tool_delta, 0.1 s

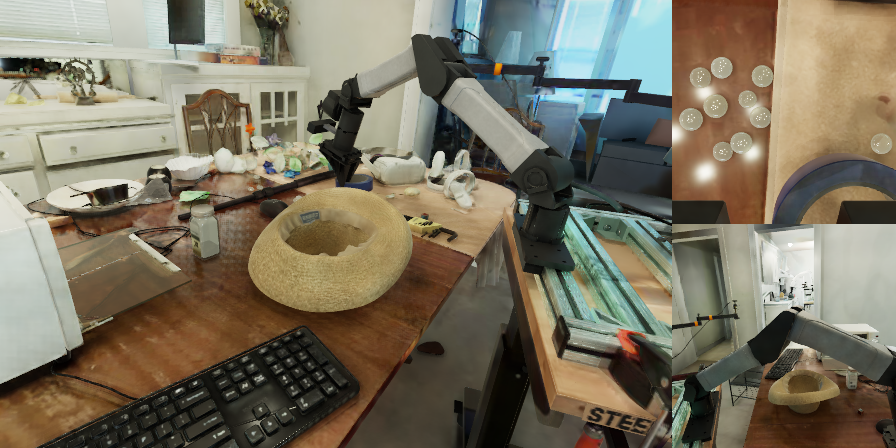R 42 319 989, -22 96 19, 63 -1 78, 15. Camera 389, 2 41 91, 100 -5 0

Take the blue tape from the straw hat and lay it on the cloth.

R508518517501504497485
